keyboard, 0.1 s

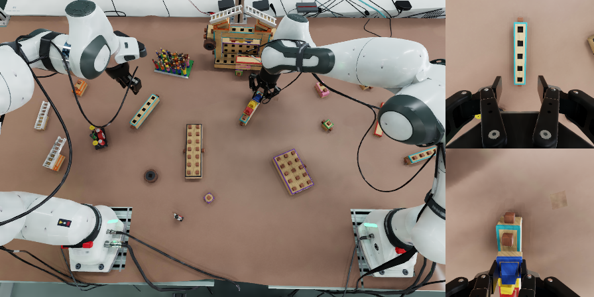R 139 983 561, -24 94 -25, 85 8 -52, 31. L -337 835 517, 0 100 0, 85 0 -52, 50. Camera 1044, -1 95 33, 100 1 0

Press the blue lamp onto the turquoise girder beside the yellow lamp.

R> a1 x31
